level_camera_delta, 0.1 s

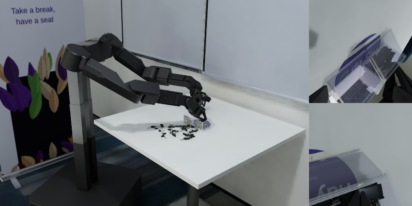R 297 751 1783, 67 72 15, 35 -14 -92, 1. L 293 744 1950, 13 56 -82, 50 -75 -44, 60. Camera 802, 0 34 94, 100 0 0

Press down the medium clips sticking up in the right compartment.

R500499495499499500500 L500500500500500500501
